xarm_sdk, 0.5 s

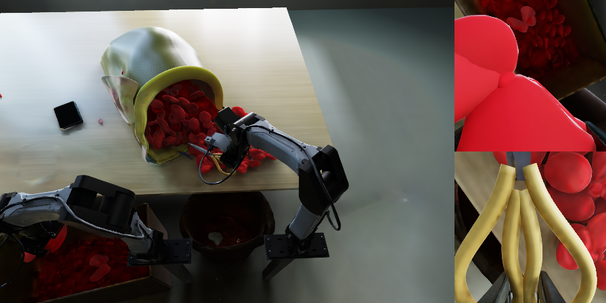R 263 -15 138, 11 19 -98, 86 -51 0, 22. L 34 530 119, 5 15 -99, 95 -32 -1, 75. Camera -189 17 898, 55 -3 -83, -4 -100 0
right.set_servo_cartesian([262.6, -15.4, 137.6, -179.7, -12.6, 59.1])
right.set_gripper_position(186)
left.set_servo_cartesian([34.2, 529.8, 119.1, -179.6, -9.3, 71.3])
left.set_gripper_position(647)

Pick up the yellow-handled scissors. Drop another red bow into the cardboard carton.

right.set_servo_cartesian([260.3, -5.4, 133.3, -179.3, -11.6, 60.1])
right.set_gripper_position(137)
left.set_servo_cartesian([30.5, 538.9, 121.9, -180.1, -9.2, 70.4])
left.set_gripper_position(837)
